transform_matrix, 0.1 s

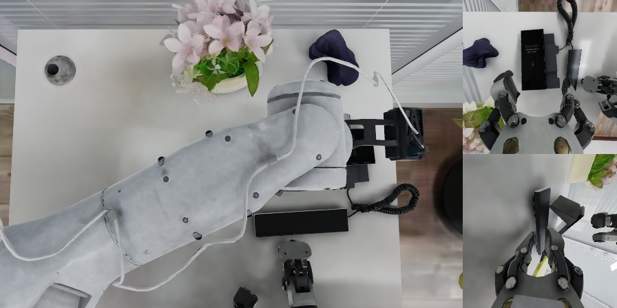R 238 -128 29, 88 7 -47, 46 4 88, 20. L 411 -177 149, 2 -42 -91, -100 -4 0, 91. Camera 363 4 700, 8 -2 -100, 1 -100 2
right matrix: -0.082 0.465 0.882 0.238 0.997 0.041 0.071 -0.128 -0.004 0.885 -0.466 0.029; gripper: 0.020
left matrix: 0.032 -0.999 0.017 0.411 -0.905 -0.036 -0.424 -0.177 0.425 -0.002 -0.905 0.149; gripper: 0.091

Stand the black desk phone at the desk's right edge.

right matrix: -0.083 0.468 0.880 0.225 0.997 0.041 0.073 -0.140 -0.002 0.883 -0.470 0.047; gripper: 0.019
left matrix: 0.033 -0.999 0.016 0.411 -0.905 -0.036 -0.424 -0.177 0.424 -0.001 -0.906 0.149
